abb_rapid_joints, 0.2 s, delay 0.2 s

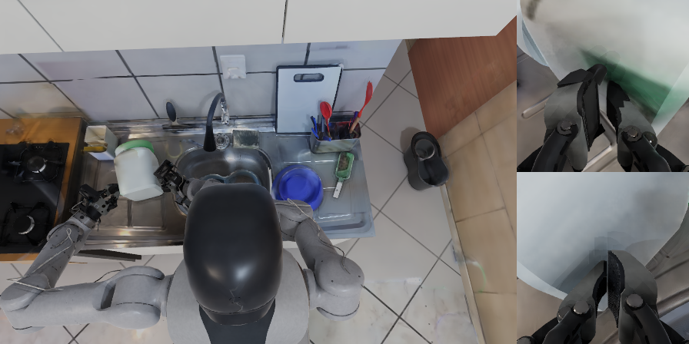R joints -35 -98 8 -62 -29 8 10, 410 323 103, 39 86 -32, 84 -48 -26, 0. L joints 104 -9 -63 -76 41 -27 52, 376 475 109, 81 -54 -23, -57 -82 -8, 0. Camera 43 -48 1237, 31 -1 -95, -4 -100 0
T_ROB_R: MoveAbsJ [-35.1,-98.4,7.7,-61.6,-28.8,8.2,10.0], vmax, fine, tool0;
T_ROB_R: g_MoveTo 0.0;
T_ROB_L: MoveAbsJ [103.7,-8.6,-62.9,-75.8,41.3,-26.5,52.0], vmax, fine, tool0;
T_ROB_L: g_MoveTo 0.0;

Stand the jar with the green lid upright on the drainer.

T_ROB_R: MoveAbsJ [-36.4,-94.5,6.5,-69.9,-29.5,10.1,10.7], vmax, fine, tool0;
T_ROB_L: MoveAbsJ [108.6,-4.7,-61.5,-82.0,38.4,-21.5,55.1], vmax, fine, tool0;
